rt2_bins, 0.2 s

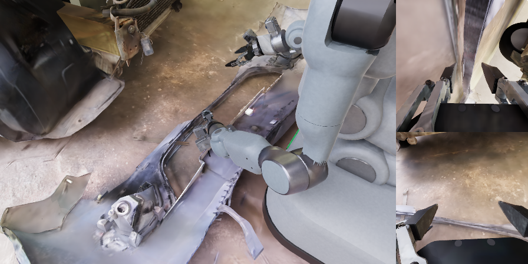R 416 -205 232, 79 14 -59, 15 -99 -3, 101. L 419 -41 41, 65 -61 -45, 56 -2 83, 44. Camera -46 689 954, 37 -53 -76, -82 -57 0

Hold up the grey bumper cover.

0 128 128 128 128 128 128 0 130 126 127 128 128 128 145
